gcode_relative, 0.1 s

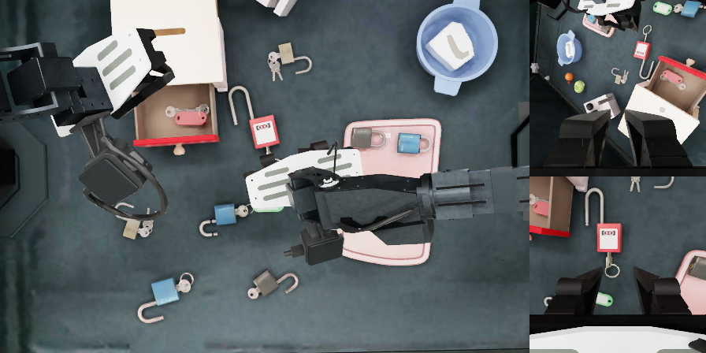R 7 -13 71, 24 20 -95, 23 -96 -14, 39. L 93 130 255, 14 -54 -83, -37 74 -55, 16. Camera -2 16 869, -2 0 -100, -1 -100 0

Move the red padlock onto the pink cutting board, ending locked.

T1 G91 G1 X4.6 Y4.1 Z-1.1 A-1.4 B1.3 C-0.4 S55.2
T2 G91 G1 X0.0 Y0.0 Z0.0 A0.0 B0.0 C0.0 S16.0
